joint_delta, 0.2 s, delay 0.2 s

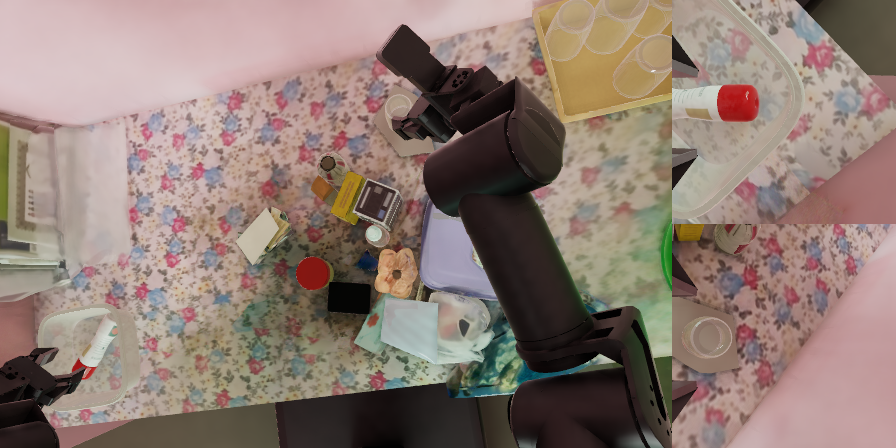R joints -18 -26 15 -91 13 54 54, 529 -255 141, 42 38 -82, 68 -73 1, 63. L joints 38 28 10 -127 130 -54 68, 209 436 91, 19 8 -98, 67 72 18, 54. Camera 259 -257 870, 15 20 -97, -14 -97 -22

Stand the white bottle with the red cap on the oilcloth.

R500500500500500500500499 L474478484568522536450501
